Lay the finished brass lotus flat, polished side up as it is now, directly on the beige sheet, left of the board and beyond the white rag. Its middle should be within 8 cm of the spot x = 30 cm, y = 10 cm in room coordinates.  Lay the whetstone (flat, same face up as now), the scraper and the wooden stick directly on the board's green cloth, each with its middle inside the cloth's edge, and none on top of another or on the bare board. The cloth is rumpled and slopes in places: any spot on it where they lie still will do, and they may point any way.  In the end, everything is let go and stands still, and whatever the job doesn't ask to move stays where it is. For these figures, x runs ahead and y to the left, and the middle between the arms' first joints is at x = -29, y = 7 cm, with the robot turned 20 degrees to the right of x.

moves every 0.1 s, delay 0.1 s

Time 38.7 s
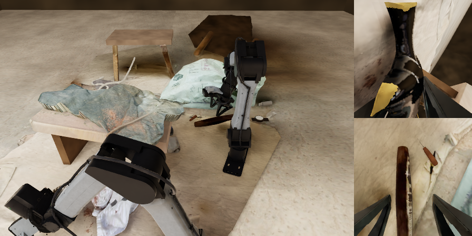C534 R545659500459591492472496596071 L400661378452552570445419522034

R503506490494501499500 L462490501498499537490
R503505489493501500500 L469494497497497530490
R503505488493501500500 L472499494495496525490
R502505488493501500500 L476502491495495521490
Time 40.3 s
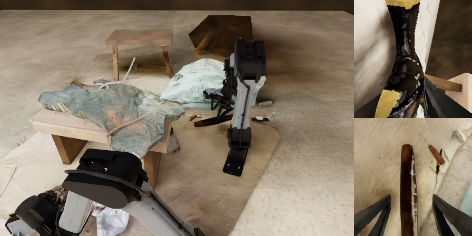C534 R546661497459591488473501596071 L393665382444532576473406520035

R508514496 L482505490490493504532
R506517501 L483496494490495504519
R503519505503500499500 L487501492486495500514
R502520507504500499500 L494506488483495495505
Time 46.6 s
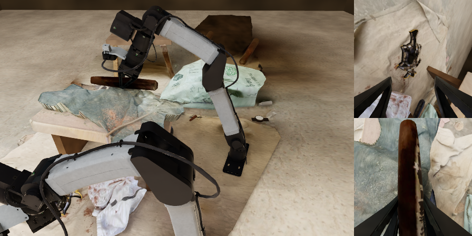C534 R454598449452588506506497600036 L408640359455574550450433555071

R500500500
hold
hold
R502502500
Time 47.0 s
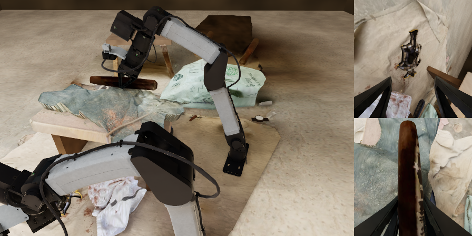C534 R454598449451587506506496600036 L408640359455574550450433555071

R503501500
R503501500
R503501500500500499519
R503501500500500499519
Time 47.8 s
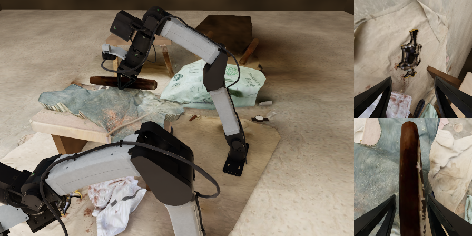C534 R454598449451587506506496600054 L408640359455574550450433555071

R504492500500500504500
R505483500501500508500
R512462503501502515500
R516439507502504524500
R532448527500515519500
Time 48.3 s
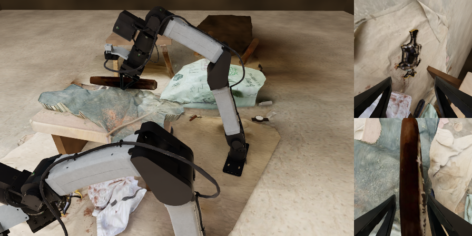C534 R456595448448585506506496600054 L408640359455574550450433555071

R545468545498525510500
R553491562495534502500
R554506566493538496500
R555519560492538492495
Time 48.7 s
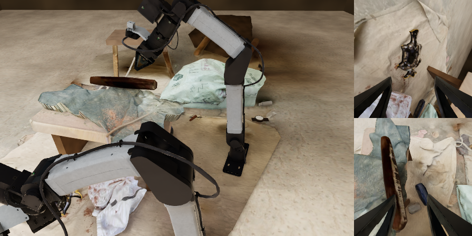C534 R471585461442580518528499596054 L408641359456575550450433555071

R556524554492538491495
R550529543492538493500
R544530536494539497500
R537532530496540499500
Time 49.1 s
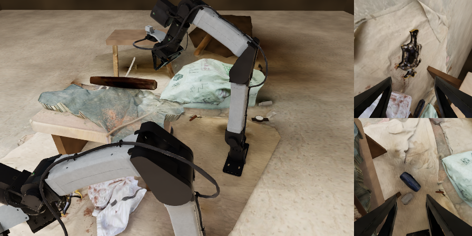C534 R487595478461588529561501579049 L408641359456575550450433555071

R532532531498542501500
R527534532499543501500
R525538532500544501500
R525541531501544501500
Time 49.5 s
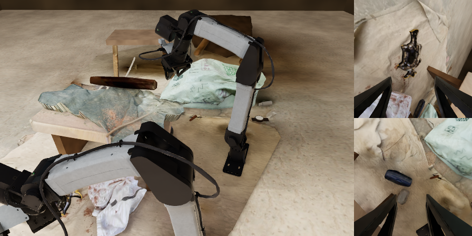C534 R498609485480592534586500551049 L408641359456575550450433555071

R526543530503544502500
R527542530505545503500
R527541530506545504500
R526541530507545504500
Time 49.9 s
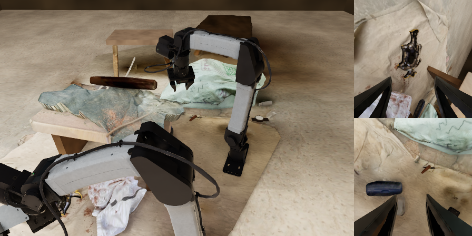C534 R506626491500594535599495513049 L408641359456575550450433555071

R526543531507545504500
R526547530506544503500
R526551530506544501500
R523551527505542501500
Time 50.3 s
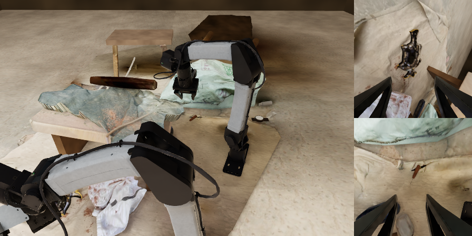C534 R515642497514593533596496472049 L408641359456575550450433555071

R520548524506540500500
R516546519506529500500
R513546515506518500500
R510537510505510500500
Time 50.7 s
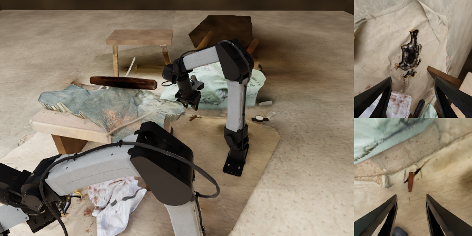C534 R520658503525593528581496442049 L408641359456575550450433555071

R506527510505506500500
R503514510505505500500
R504507508504504499500
R507504506503504498500
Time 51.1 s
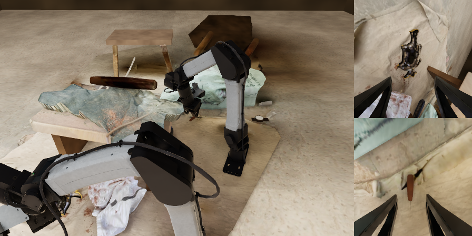C534 R520666504524593529579499439049 L408641359456575550450433555071

R509504504502504497500
R510504502501503496500
R510504502501503496500
R509503501501503496500
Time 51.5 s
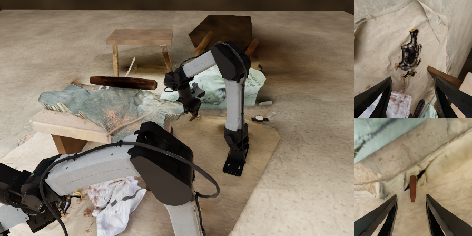C534 R520666505523592530578500438049 L408641359456575550450433555071

R506501501501502497500
R504500500
R502500500
hold
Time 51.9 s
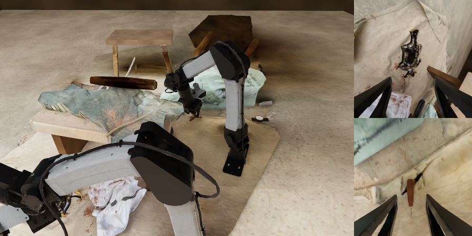C534 R521667505527591531577499436049 L408641359456575550450433555071

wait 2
R499506499499499501500
R497511500498498501500
R497516500
R495518502
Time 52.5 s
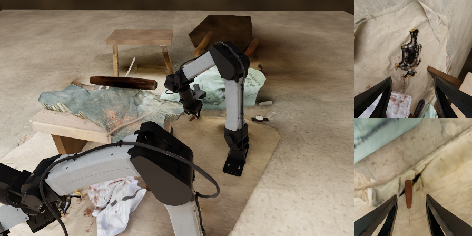C534 R522669505528591530577498436049 L408641359456575550450433555071

R494516502500498502500
R493514502500498503500
R493509503501498503500
R493504502500498503500
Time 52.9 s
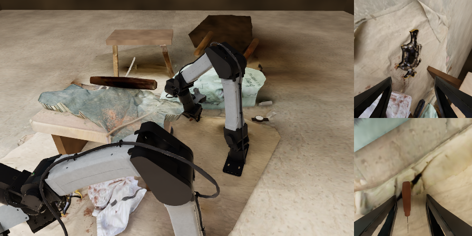C534 R522673505528591529577497436049 L408641359456575550450433555071

R494503501500498503460
R495503500499498502460
R495503499499498502471
R496503498498498502487
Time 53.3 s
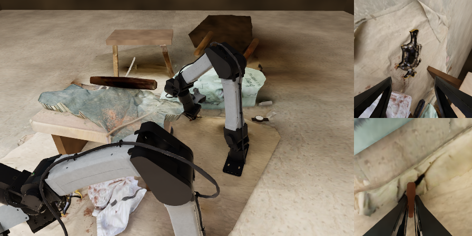C534 R522674506527591531577499436014 L408641359456575550450433555071

R496503499498498502488
R496503499499498502488
R497493498
R497482497
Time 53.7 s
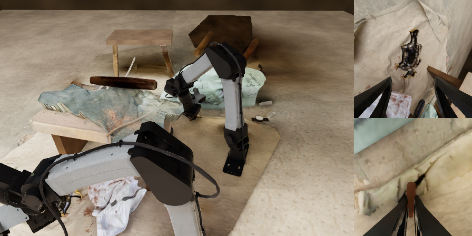C534 R522674506527591531578498437013 L408641359456575550450433555071

R495464492499493502490
R493446487499488502490
R491431482502477502490
R489427476504468502490
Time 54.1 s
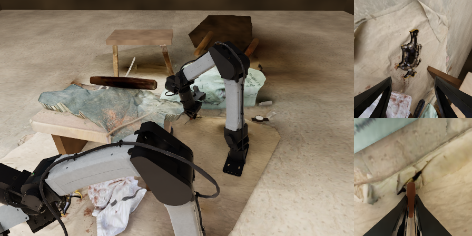C534 R521667504524592530581498442013 L408641359456575550450433555071

R490432468503462500490
R492436466502460498490
R493439465502460498490
R492437466502459498490
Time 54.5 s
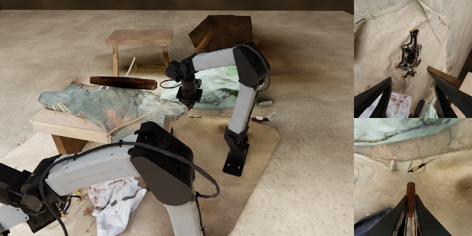C534 R517648494509592538597502474013 L408641359456575550450433555071

R492436466503459500490
R492435465503459500490
R493437464503459500490
R493438462504458500490
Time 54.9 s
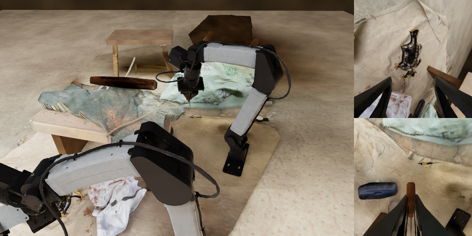C534 R513630485492591540599503515013 L408641359456575550450433555071

R494439462504458501490
R495439461504458502490
R496440461505459504490
R495442460506459505490
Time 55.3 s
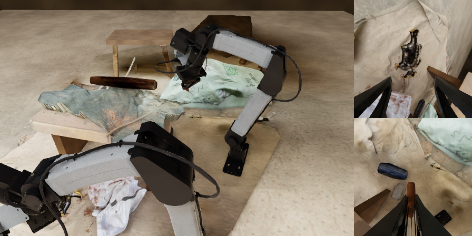C534 R509613475474590535585503553013 L408641359456575550450433555071

R494447459507459506490
R492451460507459506490
R485456457506459506490
R479459454505460506490
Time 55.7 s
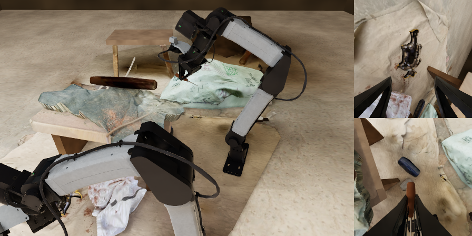C534 R505598463457586526557503582013 L408641359456575550450433555071

R465469446504462505490
R456476440502464505490
R452485441501469503490
R452490447501473502490
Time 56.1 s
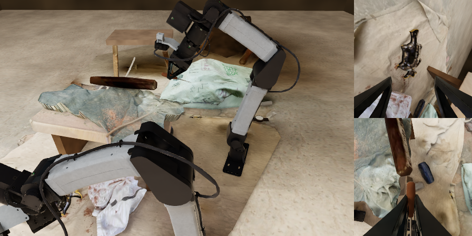C534 R493591446449585508519501598013 L408641359456575550450433555071

R460494459501479503490
R468495467501482504490
R479497478500488504490
R484497484500493503490
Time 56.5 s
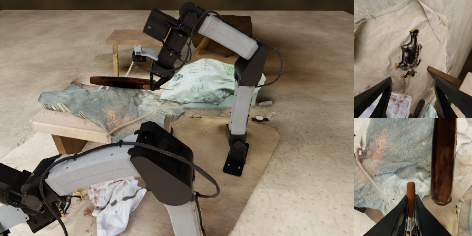C534 R480595434453588498496501600013 L408641359456575550450433555071

R489500490500496502490
R491504493500498501490
R493507495500498501490
R493511495500499500490
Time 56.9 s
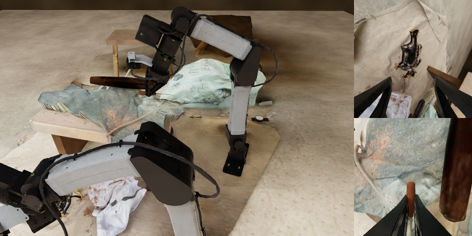C534 R477599432458590496492500600013 L408641359456575550450433555071

R493508495500499499490
R493503496500499499490
R494497496
R495495496
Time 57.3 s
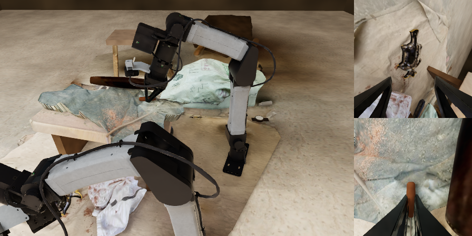C534 R477603432462593497492500600013 L408641359456575550450433555071

R495495496
R495495496
R495495496
R495495496
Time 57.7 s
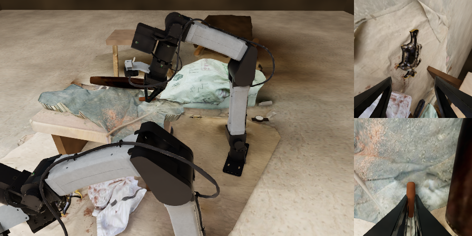C534 R477603432463593497492500600013 L408641359456575550450433555071

R495495496499499503490
R496496497
R497496497
R497497498
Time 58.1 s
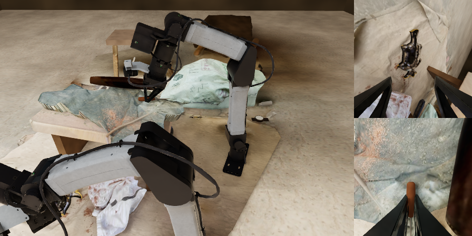C534 R476603431463593497492500600013 L408641359456575550450433555071

R498497498
R499497499
hold
hold
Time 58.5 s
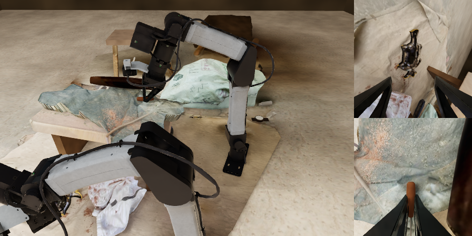C534 R475603431461592496491501600013 L408641359456575550450433555071

R502499501
R502499501
R502499501
R502499501
R502499501
R502499501
R502499501
R502499501
R502499501
R502499501
R502499501
R502500501501500499518 L503496501499504501500
R502500501500500499518 L506493502497508502500
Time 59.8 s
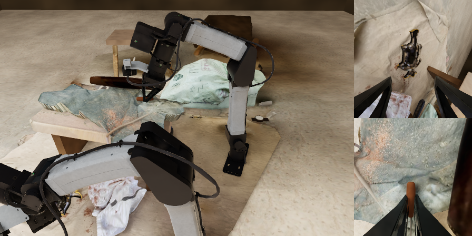C534 R475602430461592495491501600014 L408641359456575550450433555071

R504491500500500503515 L512484505493518505490
R506484500499500506500 L516474508490526509490
R517466503499500513500 L519465510487533513486
R527450505498499518500 L524464510486537514491
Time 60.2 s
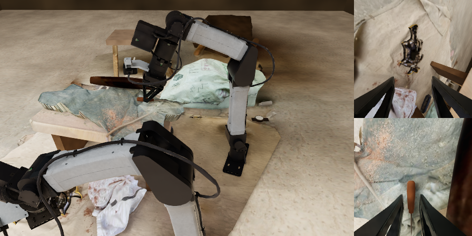C534 R476601430459591495491501600030 L410638359461577551460436565060

R545459521499496517513 L529463512484539513487
R558478535501494513513 L531462513484541513491
R565503545505492507517 L532463513484541513487
R562515542508488504510 L533467511483541513491
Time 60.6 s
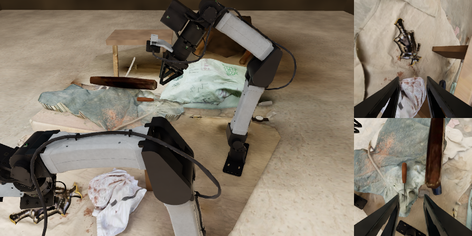C534 R492588439443582496492500600045 L416627362468579552494444582043

R551528537511481501515 L534474511483541511487
R543539535513475498510 L534478510482540511491
R528554528513466493509 L533483511481540511487
R517562524512458490500 L533488511481539510492
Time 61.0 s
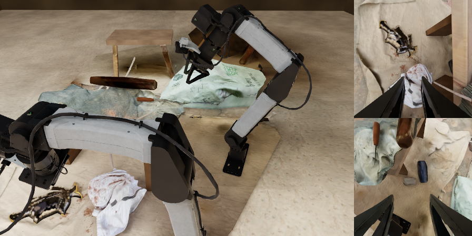C534 R511596456444583502488489599062 L424617366477583550533458585027

R506570520507453488507 L535491514481539511488
R501575521503454488505 L537493517481539511492
R497578523501456489507 L539498520481538511491
R496579525501458491500 L538498522482537512495
